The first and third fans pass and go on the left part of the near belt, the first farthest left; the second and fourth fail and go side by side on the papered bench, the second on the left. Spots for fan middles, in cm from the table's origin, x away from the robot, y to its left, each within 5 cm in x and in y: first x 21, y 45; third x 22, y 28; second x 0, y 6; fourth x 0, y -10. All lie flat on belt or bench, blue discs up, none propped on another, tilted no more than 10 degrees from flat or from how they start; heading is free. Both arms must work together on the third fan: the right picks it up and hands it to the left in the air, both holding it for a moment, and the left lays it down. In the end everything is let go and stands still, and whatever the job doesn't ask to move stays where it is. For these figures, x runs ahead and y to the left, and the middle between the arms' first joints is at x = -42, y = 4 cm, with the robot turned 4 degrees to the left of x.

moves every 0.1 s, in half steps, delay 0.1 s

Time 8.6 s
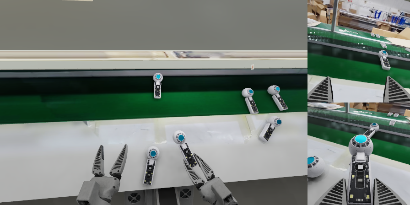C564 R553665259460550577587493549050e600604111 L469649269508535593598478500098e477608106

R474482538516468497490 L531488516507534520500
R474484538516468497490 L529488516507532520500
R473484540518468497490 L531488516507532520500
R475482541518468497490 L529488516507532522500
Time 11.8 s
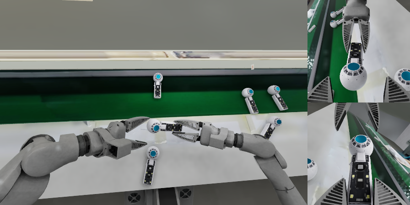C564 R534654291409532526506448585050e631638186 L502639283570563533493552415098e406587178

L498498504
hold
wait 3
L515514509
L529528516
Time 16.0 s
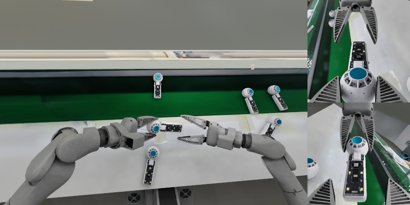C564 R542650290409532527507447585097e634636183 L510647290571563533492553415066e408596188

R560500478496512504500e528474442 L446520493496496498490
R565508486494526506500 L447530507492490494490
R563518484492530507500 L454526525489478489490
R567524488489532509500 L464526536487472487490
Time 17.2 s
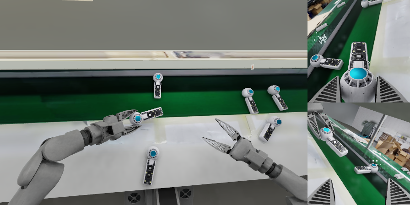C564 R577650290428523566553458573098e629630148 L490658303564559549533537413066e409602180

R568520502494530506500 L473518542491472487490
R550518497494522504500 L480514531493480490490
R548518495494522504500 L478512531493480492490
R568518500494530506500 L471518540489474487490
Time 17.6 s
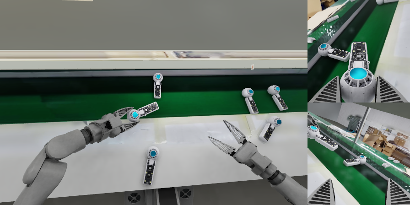C564 R587652291439522576567463564098e624629141 L486662309560558555548529417066e411606180

R550520497494522506500 L480514531493480492490
R550520497494522506500 L480510533493480492490
R566518502492530505500 L476516539491474487490
R550514497494522504500 L480510531495480492490
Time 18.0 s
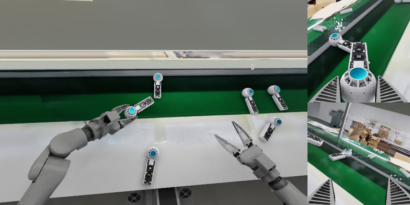C564 R598654292453522585579468552098e618628136 L481666315555558560562520424066e413610182

R550514497494522506500 L482512527493482492490
R568516500494530508500 L478516535491478489490
R550514497494522506500 L482512529495482492490
R550514497494522506500 L484510527495484492490
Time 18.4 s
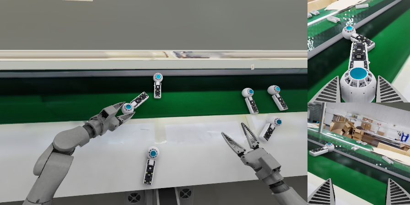C564 R610656293469523592589474537098e611627132 L477669321549558565574512434066e416615184

R566514500494530508500 L480516531493478490490
R548514497496522506500 L486510525494484494490
R546514497496522506500 L491512521495486492490
R562516500493530510500 L482516527493482492490
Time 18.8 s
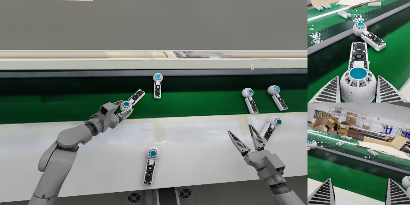C564 R622658293485525596596479521098e606628131 L473672326544559568582505443066e418619186

R544512499494522508500 L489512519494486494490
R544510501496522506500 L493512518498492496490
R560512504496530508500 L491520519498496496490
R542508503496520508500 L491514517
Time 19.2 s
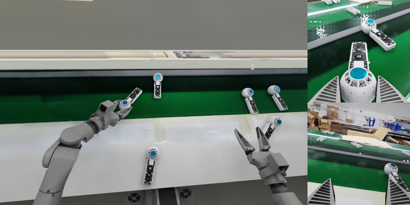C564 R634660293503528596599484502098e601630132 L471677329541560568586499449066e420621189

R542508503496520508500 L493510516
R566510504496530508500 L495518514
R546506503498522506500 L495514510
R542506505498520508500 L498508508
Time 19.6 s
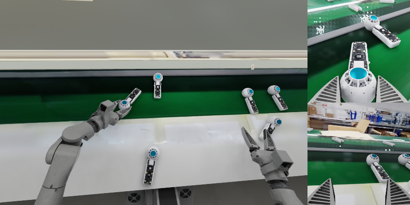C564 R644662294516531594598489486098e597634136 L470680330541560568586499449066e421622190

R560510504495528510500 L500510506
R544506505496522506500 L500508506
R546504505496522506500 L500506504
R564508504496530508500 L502506504
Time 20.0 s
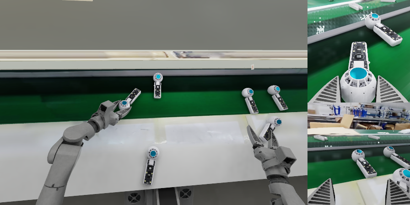C564 R653664295529534589596493472098e594638141 L470682331541560569586499449066e421622190

R546502505498522506500 L502504504
R546502505498522506500 L500504504
R564508502496530508500 L498504504
R546504505498520508500
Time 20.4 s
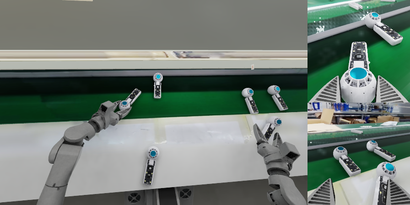C564 R666665295546539580588496452098e590644153 L470683331541560569586499449066e422622190

R538504506498518508500
R546510501496522506500 L502502502
R542508505498520506500
R532506502498514504500
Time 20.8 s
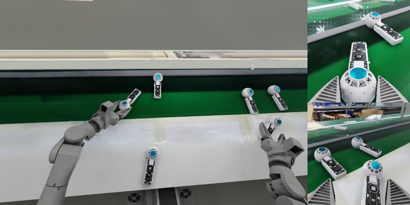C564 R673666296553542573581498442098e587647164 L470683331541560569586499449066e422622190

R526504500498512504500
R526504498498510504500
R522504499498508502500
R516506499498508502500
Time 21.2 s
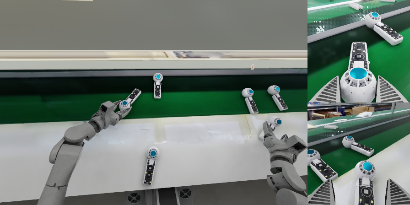C564 R678667296558545568576500435098e586649173 L470683331541560569586500449066e422623190

R514506499498508502500
R516506497498506502500
R516504495498506502500e507502510
R516504495498506500500e507502508
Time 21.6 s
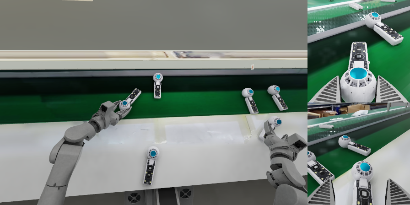C564 R680667296560546565573501432098e585649177 L470683331541560569586500449066e422623190

R512504499
R508502499
R506498498
R506498496
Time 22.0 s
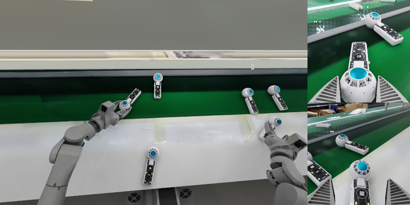C564 R681668297561547564573500431098e586649177 L470683331541560569586500449066e422623190

R506498496
R506498496
R506498496
R506498496
R506498496
R506498496
R504498498
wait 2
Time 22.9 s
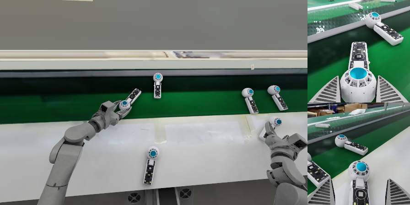C564 R682668296561546564572500431098e586649177 L470683331541560569586500449066e422623190

L500498500500498500534
L500496500500498500534
L500494498500500500530
L498494496500500500507
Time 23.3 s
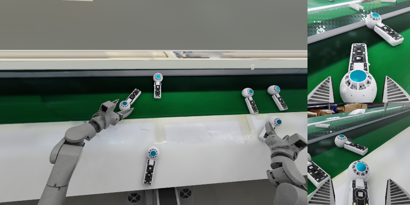C564 R682668296561546564572500431098e586649177 L470683332541559569586500449095e422623190

L495450490
L493408482
L526416504502492500500
L558444528504482500500
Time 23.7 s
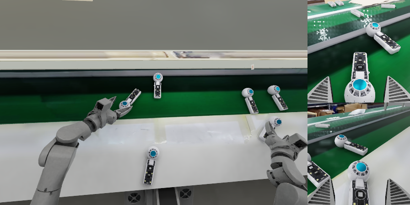C564 R682668296561546564572500431098e586649177 L469670331538559571588501452099e423623190

L576468539504482496500
L574486541504484494500
L565496542506484496500
L544494527504490498500
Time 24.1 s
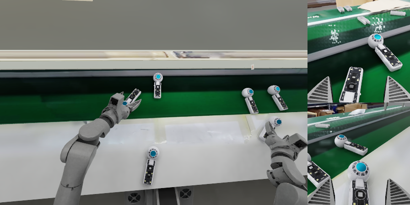C564 R682668296561546564572500431098e586649177 L483668339529556578594501465099e433631196

L543496525502490498500
L550500535504486498500
L564502540504486496500e564526534
L540498529504490498500e537512524
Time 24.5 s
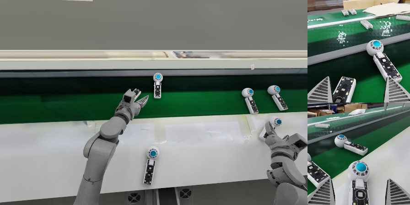C564 R682668296561546564572500431098e586649177 L491669344523554581596501472099e443637201

L540496531504490498500
L550500537504486498500
L563500542504484496500
L542496529504490496500
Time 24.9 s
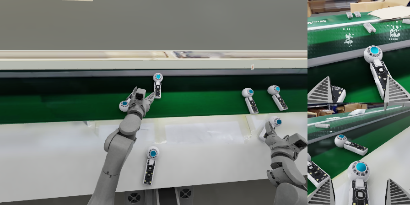C564 R682668296561546564572500431098e586649177 L502670352514552584598502483099e455640207

L542496529504492496500
L540500533504488498500
L548500531502488498500
L538498526502490498500
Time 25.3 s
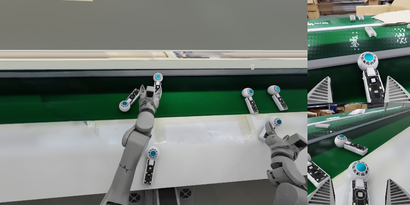C564 R682668296561546564572500431098e586649177 L509671357509550586599501489099e464641210

L527496520502494498500
L519496517502496498500
L517496515502496500500
L517496513502496500500
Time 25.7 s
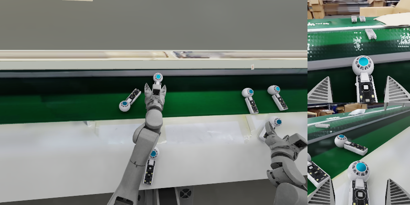C564 R682668296561546564572500431098e586649177 L514671360506549587600500493099e471641214

L513498511502496500500
L511498511
L509498509502498500500
L507496508502496500500
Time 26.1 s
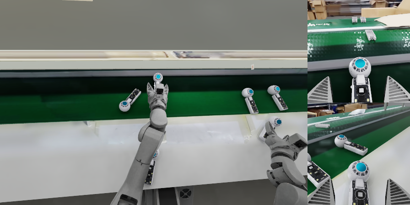C564 R682668296561546564572500431098e586649177 L517671362503548588600500496099e474640215

L509498509
L510496507
L502496504
L500496504
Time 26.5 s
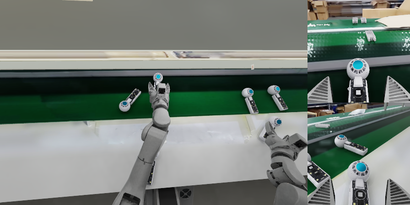C564 R682668296561546564572500431098e586649177 L519671363502548588600500497099e476639216

L500496504
L500496502
L498496502
L498496502
L498496502
L498496502
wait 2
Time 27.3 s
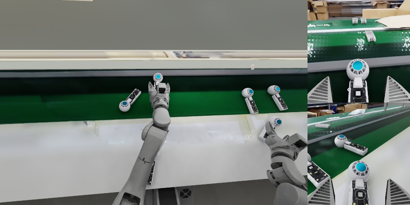C564 R682668296561546564572500431098e586649177 L519671364502548588600500497099e476639217

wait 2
L500516524
L501534550500498500500
L501528548
L503522546
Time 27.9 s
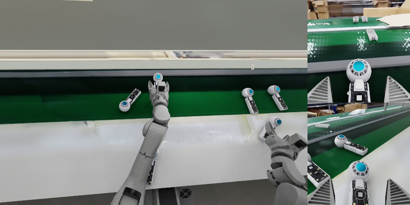C564 R682668296561546564572500431098e586649177 L519675369501548588600501498099e476637221

L503524548
L501522544
L502512532
L502510524
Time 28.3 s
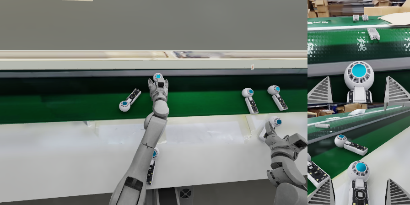C564 R682668296561546564572500431098e586649177 L519680378501548588600501498099e477632228

L503510522
L503510520
L503506516
L503506512e495482520
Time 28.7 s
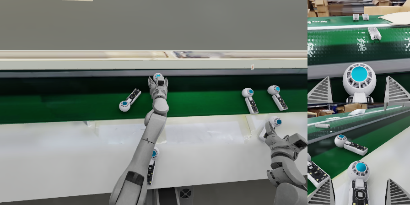C564 R682668296561546564572500431098e586649177 L519683382501548588600501498099e478628232

L503504508e493486516
L493504510
L497506510
L503506508
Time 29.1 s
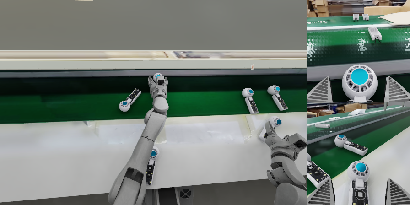C564 R682668296561546564572500431098e586649177 L518683384501547588600501498099e478625234

L507504508
L508504504
L506502502
L506502500
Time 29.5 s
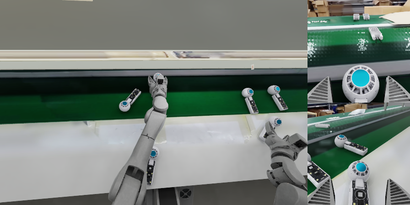C564 R682668296561546564572500431098e586649177 L518684385501547588600501498099e478624236

L506502498
L506502498
L506502498
L506502498
L506502498
L506502498
L506502498
L504502498
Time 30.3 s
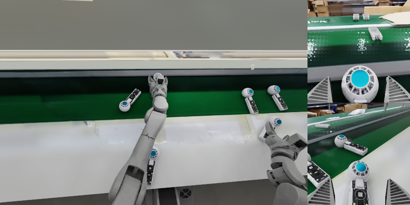C564 R682668296561546564572500431098e586649177 L519684385501547588600501498099e478624236

hold
hold
hold
L502504500500498500460
L502506504500498500460
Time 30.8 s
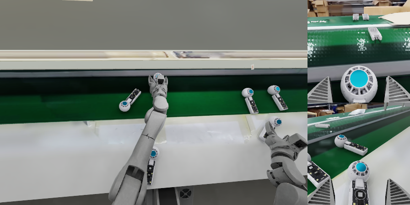C564 R682668296561546564572500431098e586649177 L519684385501547588600500498089e478624236

L500500506500500500460
L498496504500500500460
L496498502500500500460
L496498502500500500460
